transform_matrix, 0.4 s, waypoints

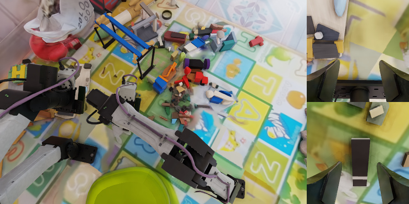R 198 118 32, 36 -2 -93, 1 -100 3, 62. L 180 317 102, 36 0 -93, 2 -100 1, 71. Camera 95 -19 697, 26 6 -96, 21 -98 0
right matrix: 0.934 0.015 0.358 0.198 0.023 -1.000 -0.020 0.118 0.357 0.027 -0.934 0.032; gripper: 0.062
left matrix: 0.933 0.020 0.360 0.180 0.022 -1.000 -0.002 0.317 0.360 0.010 -0.933 0.102; gripper: 0.071

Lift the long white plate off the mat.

right matrix: 0.935 0.018 0.354 0.194 -0.061 -0.976 0.211 0.081 0.349 -0.219 -0.911 0.092
left matrix: 0.933 0.025 0.360 0.180 0.032 -0.999 -0.014 0.298 0.359 0.024 -0.933 0.101; gripper: 0.072
